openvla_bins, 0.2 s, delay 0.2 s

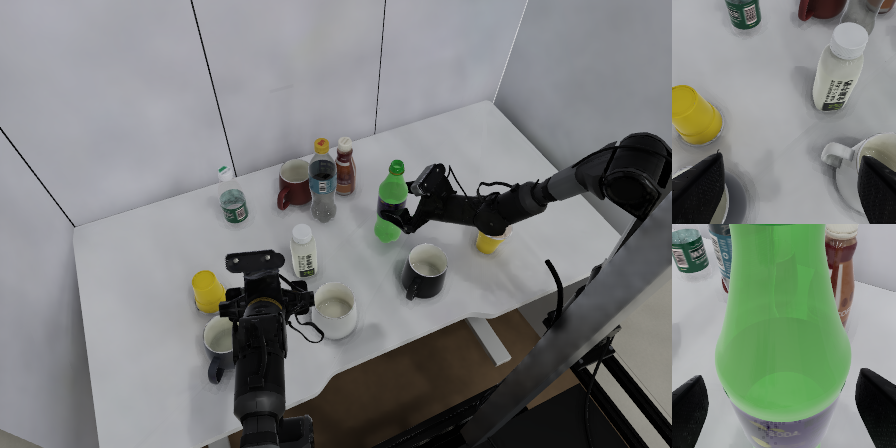R 131 -49 1007, -74 -14 65, 56 -67 49, 83. L -112 113 798, -8 -13 99, 99 -10 7, 75. Camera 921, 0 -59 -81

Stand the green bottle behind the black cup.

143 131 115 127 130 127 213 128 128 128 128 128 128 195
